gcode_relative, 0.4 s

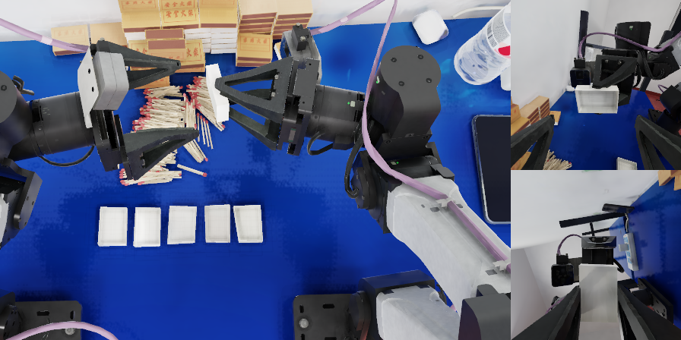R 236 -41 217, 21 98 -7, -18 -3 -98, 32. L 231 12 214, 22 -98 -1, -96 -22 18, 79. Camera -2 0 852, 24 -10 -97, -3 -99 10

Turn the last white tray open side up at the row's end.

T1 G91 G1 X-0.3 Y0.1 Z0.3 A0.0 B-0.1 C0.2 S26.0
T2 G91 G1 X3.5 Y-20.3 Z1.8 A-1.7 B3.0 C-0.1 S67.9
